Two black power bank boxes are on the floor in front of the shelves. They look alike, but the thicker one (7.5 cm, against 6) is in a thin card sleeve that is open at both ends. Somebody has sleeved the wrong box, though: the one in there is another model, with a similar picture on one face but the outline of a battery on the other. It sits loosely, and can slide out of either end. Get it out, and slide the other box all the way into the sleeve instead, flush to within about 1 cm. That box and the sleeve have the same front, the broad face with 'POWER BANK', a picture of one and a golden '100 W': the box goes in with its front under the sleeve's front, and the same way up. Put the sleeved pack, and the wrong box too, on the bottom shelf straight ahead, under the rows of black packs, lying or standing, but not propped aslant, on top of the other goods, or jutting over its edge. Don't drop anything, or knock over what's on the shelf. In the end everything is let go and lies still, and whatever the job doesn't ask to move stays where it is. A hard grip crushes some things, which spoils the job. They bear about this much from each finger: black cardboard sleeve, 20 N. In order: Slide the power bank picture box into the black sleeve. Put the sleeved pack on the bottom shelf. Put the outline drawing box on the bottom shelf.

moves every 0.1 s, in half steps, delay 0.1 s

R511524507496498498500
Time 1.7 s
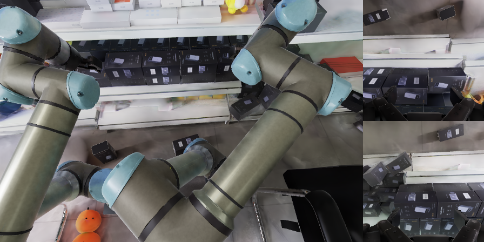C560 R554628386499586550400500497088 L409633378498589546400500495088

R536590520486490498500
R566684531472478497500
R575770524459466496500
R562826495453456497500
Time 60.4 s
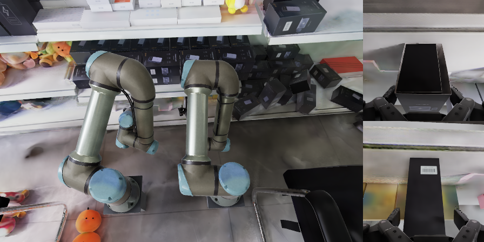C560 R507755422490551585401500488088 L425760421495571570400500493087

R502486480 L503486475
R502486482 L504486477
R502488484 L504488479
R502488486 L504488481
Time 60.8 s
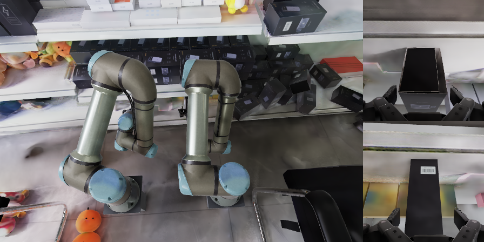C560 R507752418490551585401500488088 L425758416495571570400500493087

R503490488 L502490486
R503490488 L502490486
R503492490 L503492488
R501494492 L503492490
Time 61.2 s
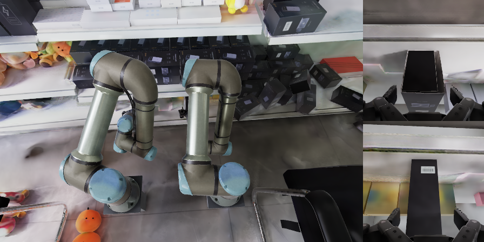C560 R507750416490551585401500488088 L425756413495571570400500493087

R501496494 L503494492
R501494494 L501494492
R501494494 L503494492
R501496494 L501494492
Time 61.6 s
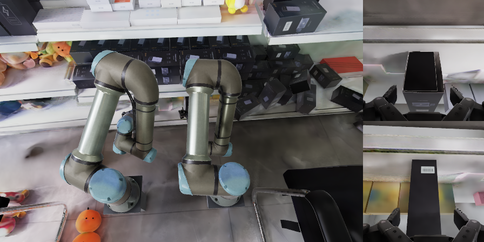C560 R508750415490551585401500488088 L426756411495571570400500493087

R502496496 L503494492
R502496496 L501496494
R502498496 L501496494
R502496496 L501496494
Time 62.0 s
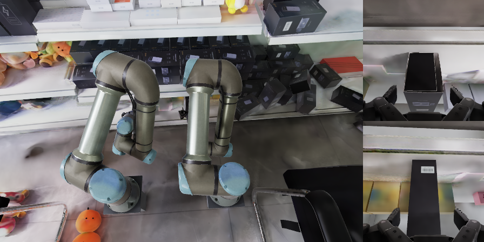C560 R508749414490551585401500488088 L426755410495571570400500493087

R502498496 L501496494
R500498496 L502496496
R500498496 L502496496
R500498496 L502496496
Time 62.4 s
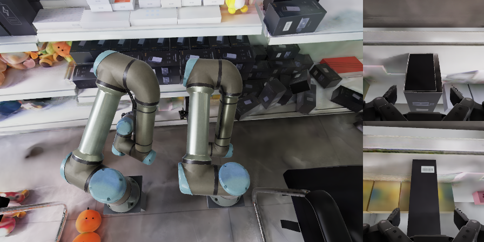C560 R508748413490551586401500488088 L426755409495571570400500493087

R502498496 L502496496
R502498496 L502496496
R502498496 L501496494
R502498496 L501498494
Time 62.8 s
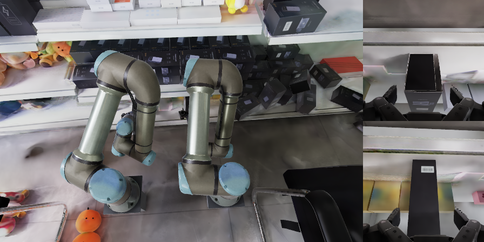C560 R508748412490551586401500488088 L426754408495571570400500493087

R502498496 L501496494
L502498496
hold
hold
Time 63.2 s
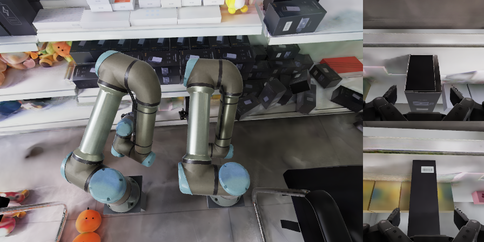C560 R508747412490551586401500488088 L426754407495571570400500493087

hold
hold
hold
hold
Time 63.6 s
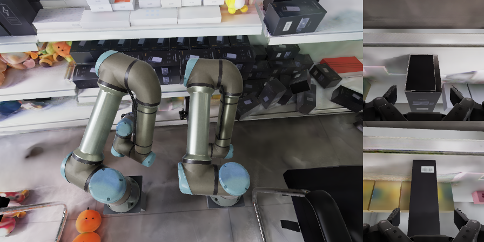C560 R508747412490551586401500488088 L426754407495571570400500493087

hold
hold
hold
hold
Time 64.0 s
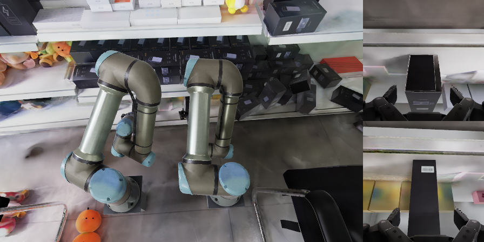C560 R508747412490551586401500488088 L426754407495571570400500493087

hold
hold
hold
hold
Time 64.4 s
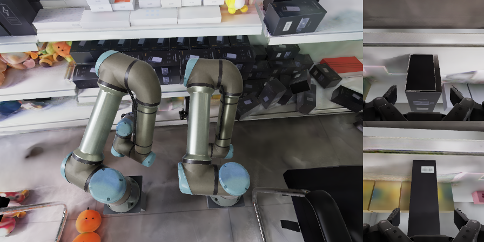C560 R508747412490551586401500488088 L426754407495571570400500493087

done
